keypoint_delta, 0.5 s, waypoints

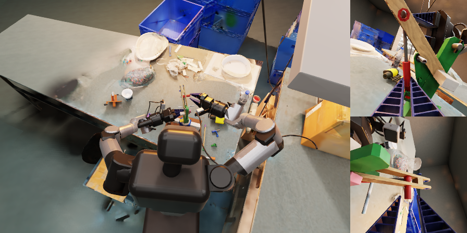R 110 962 679, -82 22 53, -7 -96 28, 31. L 73 1062 640, 93 -22 29, 17 -44 -88, 12. Camera 1221, 1 87 49, 100 -1 0

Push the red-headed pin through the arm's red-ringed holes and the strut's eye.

R519496486500503498501494501 L499500501499506511503495489
